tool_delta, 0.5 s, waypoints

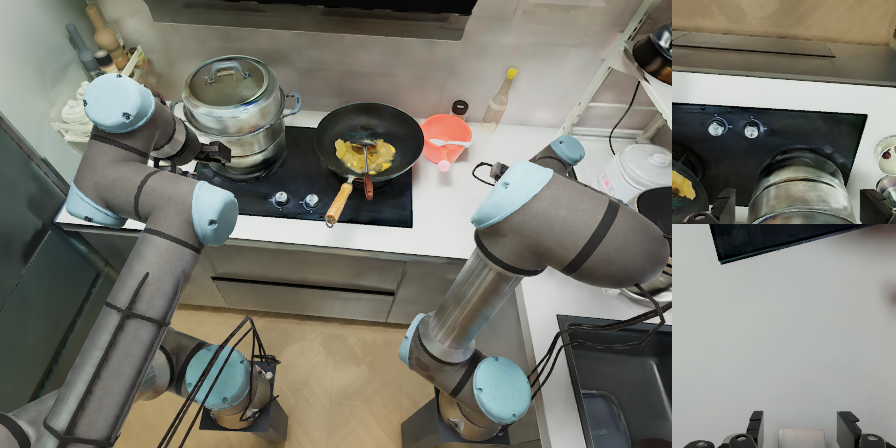R 458 951 673, -29 95 11, 37 0 93, 54. L -271 607 547, 1 88 47, -100 1 2, 87. Camera 1031, 1 84 55, 100 -1 0

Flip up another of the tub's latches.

R472466479486460438499 L500500500500500500501
